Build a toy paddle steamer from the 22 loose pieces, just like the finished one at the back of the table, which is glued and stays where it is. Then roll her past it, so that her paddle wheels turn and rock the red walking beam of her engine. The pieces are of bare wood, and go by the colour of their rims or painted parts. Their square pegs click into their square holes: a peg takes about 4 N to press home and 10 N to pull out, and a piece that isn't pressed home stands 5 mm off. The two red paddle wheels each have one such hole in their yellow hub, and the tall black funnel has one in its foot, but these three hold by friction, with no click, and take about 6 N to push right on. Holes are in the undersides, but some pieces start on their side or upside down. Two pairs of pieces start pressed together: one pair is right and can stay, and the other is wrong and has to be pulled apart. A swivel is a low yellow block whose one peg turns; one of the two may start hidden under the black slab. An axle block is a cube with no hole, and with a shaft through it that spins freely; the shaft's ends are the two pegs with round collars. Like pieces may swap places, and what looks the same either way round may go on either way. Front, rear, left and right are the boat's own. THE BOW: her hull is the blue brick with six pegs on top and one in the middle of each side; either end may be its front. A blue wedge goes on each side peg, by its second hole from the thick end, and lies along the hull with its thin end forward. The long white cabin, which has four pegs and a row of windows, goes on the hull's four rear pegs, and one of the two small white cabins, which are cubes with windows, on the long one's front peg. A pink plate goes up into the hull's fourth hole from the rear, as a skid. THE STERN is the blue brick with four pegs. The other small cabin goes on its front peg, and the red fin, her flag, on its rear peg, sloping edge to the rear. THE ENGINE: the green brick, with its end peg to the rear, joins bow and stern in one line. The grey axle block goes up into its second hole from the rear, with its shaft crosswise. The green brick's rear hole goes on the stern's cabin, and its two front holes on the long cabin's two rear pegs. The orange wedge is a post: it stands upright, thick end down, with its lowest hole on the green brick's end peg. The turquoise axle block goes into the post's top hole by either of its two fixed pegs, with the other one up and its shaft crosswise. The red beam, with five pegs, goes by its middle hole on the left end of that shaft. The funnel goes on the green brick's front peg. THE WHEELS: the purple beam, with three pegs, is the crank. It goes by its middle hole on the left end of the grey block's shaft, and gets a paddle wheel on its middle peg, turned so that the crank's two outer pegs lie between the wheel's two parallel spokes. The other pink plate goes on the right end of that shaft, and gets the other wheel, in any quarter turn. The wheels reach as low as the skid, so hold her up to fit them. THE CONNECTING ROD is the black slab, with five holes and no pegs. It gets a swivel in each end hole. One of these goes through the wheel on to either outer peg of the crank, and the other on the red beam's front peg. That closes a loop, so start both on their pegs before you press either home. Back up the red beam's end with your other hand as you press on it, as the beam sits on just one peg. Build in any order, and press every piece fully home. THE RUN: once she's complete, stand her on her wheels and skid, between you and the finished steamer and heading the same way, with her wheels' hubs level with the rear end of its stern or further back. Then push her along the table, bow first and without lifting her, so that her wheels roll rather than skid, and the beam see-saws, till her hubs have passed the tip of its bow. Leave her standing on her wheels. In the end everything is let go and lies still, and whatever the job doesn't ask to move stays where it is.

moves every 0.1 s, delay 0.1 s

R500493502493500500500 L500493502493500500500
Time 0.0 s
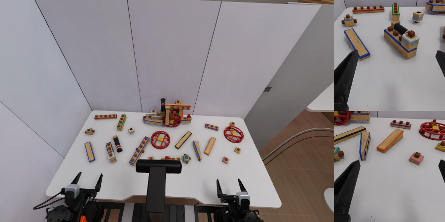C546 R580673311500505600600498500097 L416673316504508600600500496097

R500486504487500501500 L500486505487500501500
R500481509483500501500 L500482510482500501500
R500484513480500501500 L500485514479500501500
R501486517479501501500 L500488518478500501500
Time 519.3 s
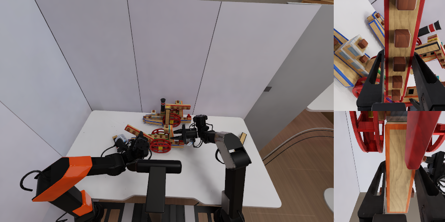C546 R511670369403524502498499400031 L471652360495527596554420526031

L538499495512501486490
L538502495510501485490
L538504494509502485490
L538505495508502484490
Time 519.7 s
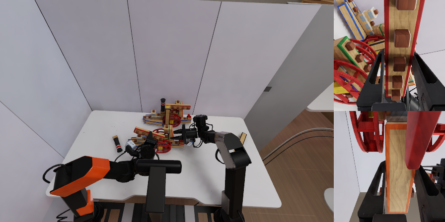C546 R511670369403524502498499400031 L485649358500512599534407511031

L536507495506501484490
L525509497503501491490
L522508499502501492490
L520506500502500490490
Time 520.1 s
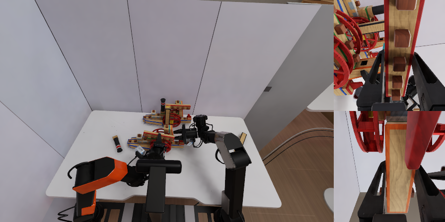C546 R511670369403524502498499400031 L497651356503504600516401503031

L520505499503500490490
L516506499502501494490
L512507502501501495490
L509505505500500496490
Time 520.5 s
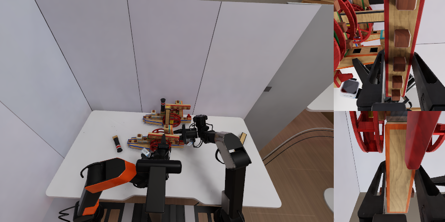C546 R511670369403524502498499400031 L502652356503501600506400501031

L507503506501500496490
L506502506501500497490
L504502505
L502502507
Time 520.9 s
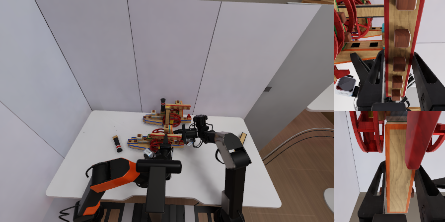C546 R511670369403524502498499400031 L505653357504500600501400500031

L500502509
L499501508
L499501505
L500500503
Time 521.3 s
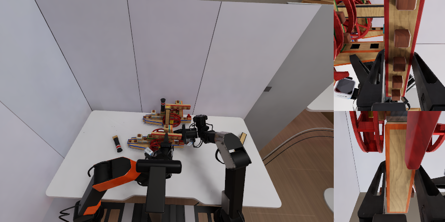C546 R511670369403524502498499400031 L505654359503500600501400500031

L499499503
L499499503
L499499502
hold
hold
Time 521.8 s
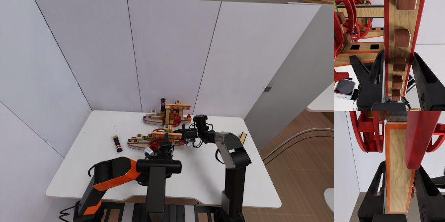C546 R511670369403524502498499400031 L505654359503500600501400500031

hold
L500501502
L500502503499499500490
L500503504
L501503504499498500490
L500502503
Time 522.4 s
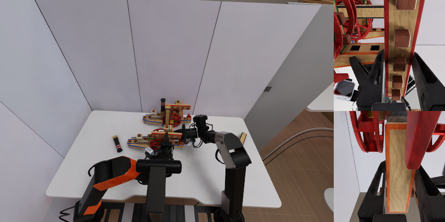C546 R511670369403524502498499400031 L505654361502501600500400501031

hold
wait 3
L500501500
L500501500499499501490
L500501501
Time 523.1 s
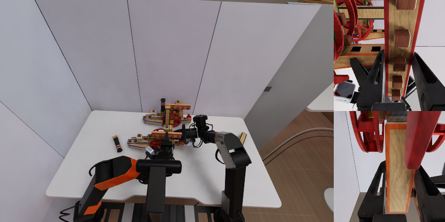C546 R511670369403524502498499400031 L505655361501501600500400501031

hold
L501500502
L501500503
L500500504
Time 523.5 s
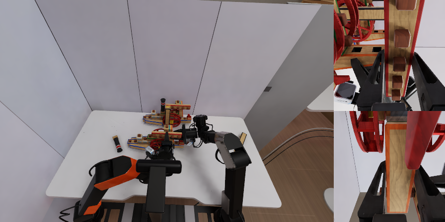C546 R511670369403524502498499400031 L505654362501502600501400502031

L500501504
L500501503
hold
hold
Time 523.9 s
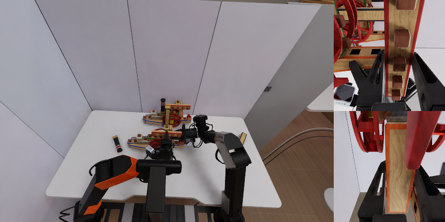C546 R511670369403524502498499400031 L505654363501502600500400502031

hold
R499500498 L499501503
R498499496500499501490 L498501506
R497498495 L497501508500499500490
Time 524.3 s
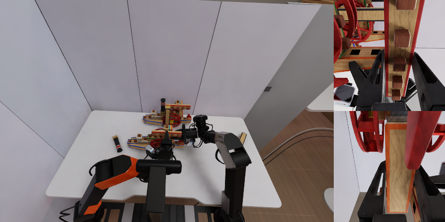C546 R511670369403523502497499400031 L505654363501502600500400502031

R497499494500497501490 L495501510
R496498492500496501490 L494501511500498500490
R496498491500496501490 L493501512500497500490
R495497489500495502490 L493501510500497500490
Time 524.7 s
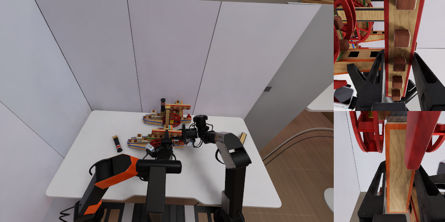C546 R511670369403523502497499400031 L505654365502502600500400502031

R494497487500494502490 L493501509500497500490
R494497487500494502490 L492502509500497501490
R494497487500494502490 L492502509500497501490
R494497487500494502490 L492502509500497500490
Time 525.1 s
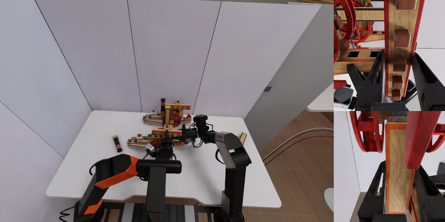C546 R511670369403523502497499400031 L506654365502502600500400502031

R494497487500495502490 L493502509500497500490
R495497491500496502490 L494502506
R496498494500497501490 L495502503
R497499496 L496502501500499501490
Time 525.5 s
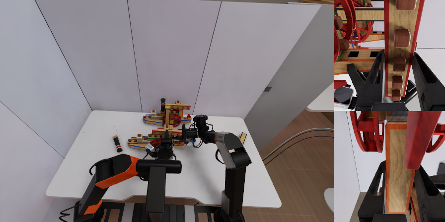C546 R511670369403523502497499400031 L506654365501502600500400502031

R498499498500499500490 L497502499
R499500501 L499501497
R500501503500501500490 L500501495
R501501503 L500501495
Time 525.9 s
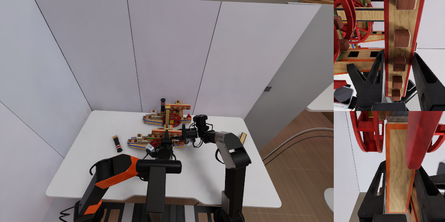C546 R511670369403524502498500400031 L505654364501501600499400501031

R501499502 L499501496
L500501497
L500501497
L500501497
L500501497
L500501497
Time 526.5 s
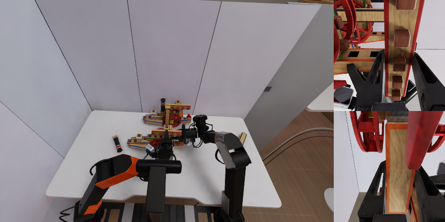C546 R511670369403524502498500400031 L505654364500501600499400501031

L500501498
L501501498
L501501498
L501501498
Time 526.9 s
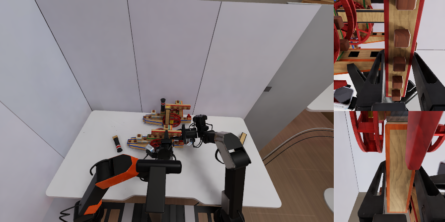C546 R510670369403523502498500400031 L505654364500501600499400501031

hold
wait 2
R500500501
R499500501
R499500501500500500523
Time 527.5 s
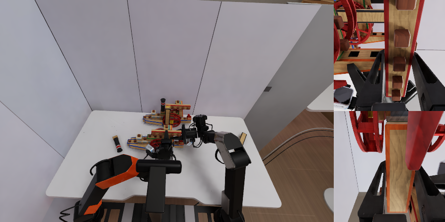C546 R510670368403523501498500400031 L505654364499501600499400501031

R500500501500500500523
R500500500501500500520
R498502495 L500500502
R497502494 L500500502
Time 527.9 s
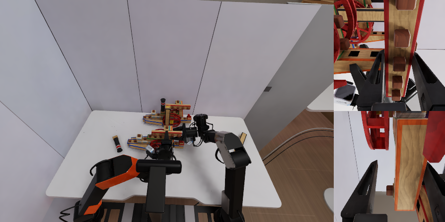C546 R511669370403523504496500400053 L505654363500501600499400501031

R498502496 L499500502
R499501497 L499500502
R499501497 L499500502
R499501498
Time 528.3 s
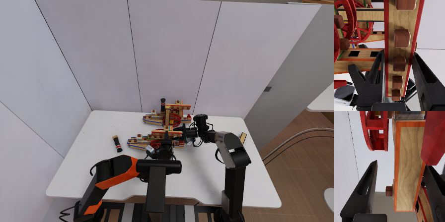C546 R511670370403523503497500400053 L505654363500501600499400501031

R511498499
R524495500
R535494503505503497500
R539493504511506494500
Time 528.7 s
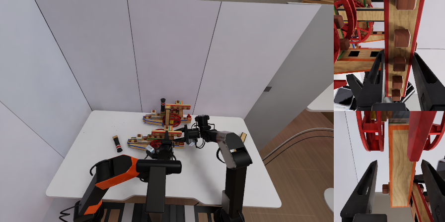C546 R516670369403524502498501400053 L505654363500501600499400501031

R527494502508505495500
R525496502510505494506 L500500500500501500523
R528500502514506491506 L500500500500501500523
R533501502514507489500 L500500500500500500519
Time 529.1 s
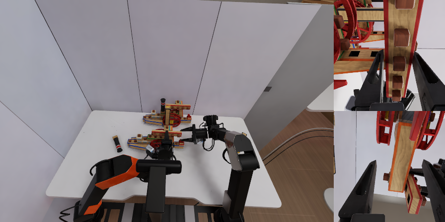C546 R527670370406532512493516402057 L505655363501502600500400502042

R533500501515507489500
R532500501515506488500 L500498488
R533501500514505487500 L499498477
R532500500512505487500 L489496472499499502500
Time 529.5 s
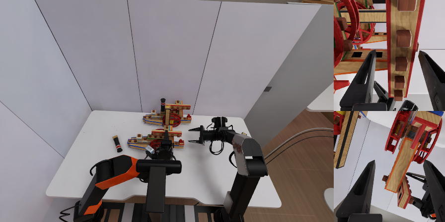C546 R539672370414543526491538408059 L505655362499502600501400502053

R530501501511504488500 L477492474498496504500
R521500501509503491500 L476489482499496503500
R520500501507503491500 L473489487499496504500
R521501500508502490500 L467493490498494505500
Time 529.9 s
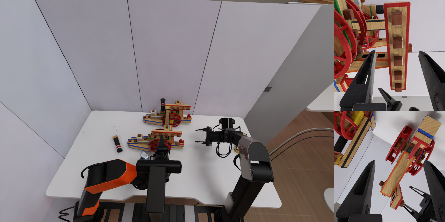C546 R549673371423552536494551414059 L497654354494504600507400504053

R523501501508502490500 L464493492498494505500
R523501501507502489500 L463492491498494505500
R524501500507502489500 L461493491498493506500
R523501500507502489500 L463493491499494506500
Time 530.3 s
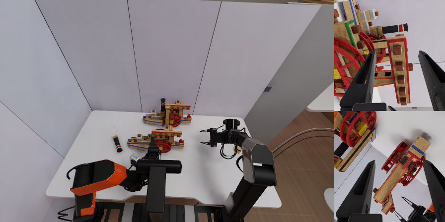C546 R559675371433560544503561421059 L482654350484506598517402509053

R524501501507502489500 L463494491499495506500
R524501500506501488500 L462497490499495505500
R523501501505501488500 L462497491498496506500
R523501501505501488500 L462498491498498506500
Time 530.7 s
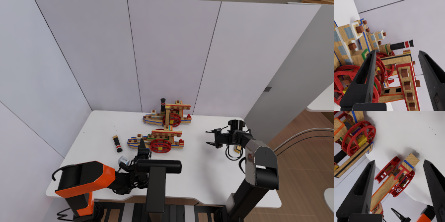C546 R567676371442565549512566426059 L471653347478506597526404512053

R524501501505501488500 L460499490498498507500
R524501501505501488500 L462500490498499507500
R523501501504500488500 L462502489498499506500
R524501501504500487500 L461505489498499506500
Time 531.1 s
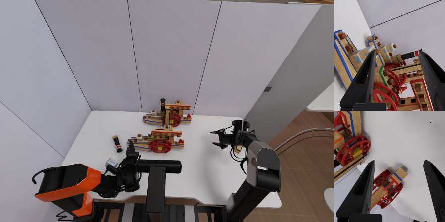C546 R575678371454571553524568430059 L457655343476507597537408516053

R524501501503500487500 L463505489498499506500
R526501501503500486500 L490496498500500500500
R530502501503499484500 L516487506502500494500
R522501501502500488500 L521489507502500494500
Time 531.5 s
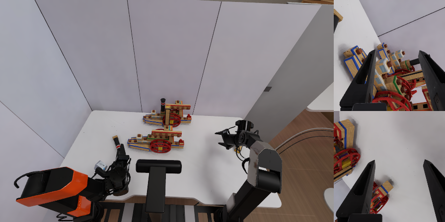C546 R586679372470577556541563434059 L450654342475507596539410517053

R520501501501500490500 L526493508502500494500
R522502501501498488500 L532493509502500493500
R524502501500499488500 L536493510503501492500
R524502501499499488500 L537496510502502492500
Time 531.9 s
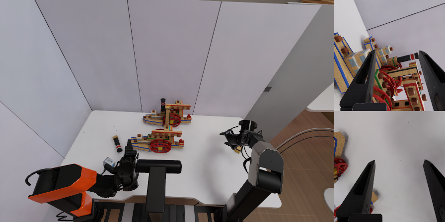C546 R593679372480580557550558436059 L459650344475507597531406515053

R525504501499499487500 L539498510502502492500
R524504501499499488500 L538498509502503493500
R524504501498498488500 L539500509502505494500
R525504502498498487500 L540501508502506494500
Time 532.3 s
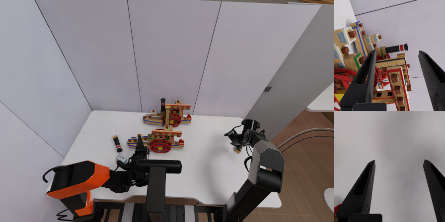C546 R603680372494583555564545438059 L474648349479506598521403510053

R524505501497499488500 L539501508502506493500
R524505501496498488500 L540502507502507493500
R525504501496498487500 L541502507502508493500
R524505501496498488500 L539503506502507494500
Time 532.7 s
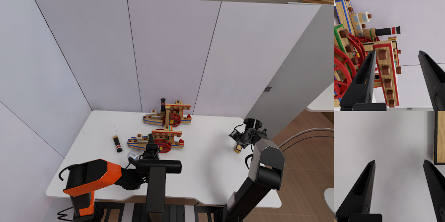C546 R612681372508586551573530438059 L488647352489504599510401506053

R523505501495498490500 L538503505502507494500
R522505501495498491500 L536504504502507494500
R519505501496499492500 L531503503502506495500
R516505500496499493500 L525503502502505496500
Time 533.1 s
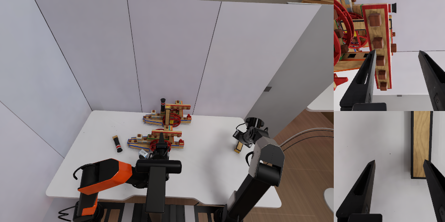C546 R619683372517587547578517440059 L499648354497503600504400503053

R511503501498500496500 L517503501501503497500
R510504502498500496500 L509503499
R511506502497499496500 L504501498
R511506502497499496500 L502500498
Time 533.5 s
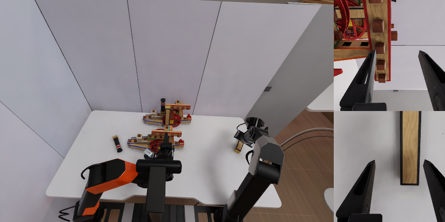C546 R623684372523587544580509441059 L504648354500501600501400501053

R511506502498500497500 L502499499
R509505502498500497500 L501499499
R510505502499500497500
R509504502499500497500
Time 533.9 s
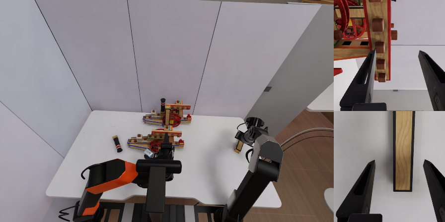C546 R626686373526587542581504442059 L505648354500501600501400501053

R508504501
R505503501
R504501501
R503500501
